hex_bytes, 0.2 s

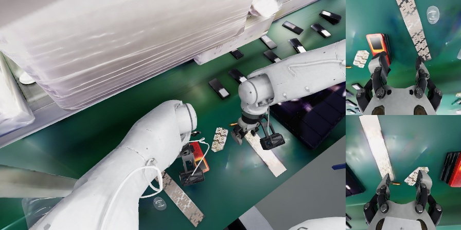R 297 664 209, 14 93 -34, -93 1 -36, 71. L 29 647 112, 8 96 -27, -96 0 -28, 70. Camera 768, 1 91 42, 100 -1 0

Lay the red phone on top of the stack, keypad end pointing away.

80080080080080080066181382F7E6800800800689
